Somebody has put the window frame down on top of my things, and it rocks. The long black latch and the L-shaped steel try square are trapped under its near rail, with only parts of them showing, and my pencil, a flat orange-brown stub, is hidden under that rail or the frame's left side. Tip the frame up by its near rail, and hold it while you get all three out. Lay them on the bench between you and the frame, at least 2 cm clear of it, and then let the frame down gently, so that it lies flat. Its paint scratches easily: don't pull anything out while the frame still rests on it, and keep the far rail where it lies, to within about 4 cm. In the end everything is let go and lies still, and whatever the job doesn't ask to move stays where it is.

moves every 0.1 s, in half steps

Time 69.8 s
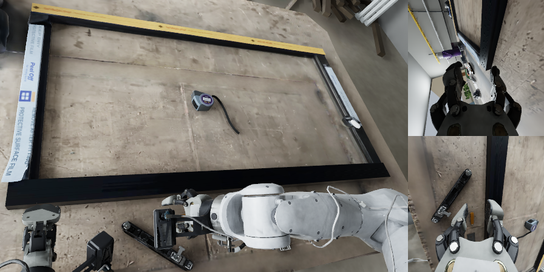C552 R534659303448582522481463591040e645612295 L473657293483539591508592462059e428592200

hold
hold
hold
hold
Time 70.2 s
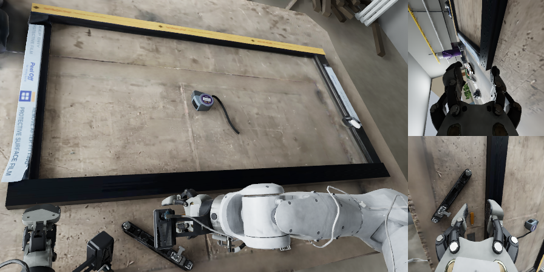C552 R534659303448582522481463591040e645612295 L473657293483539591508592462059e428592200

done
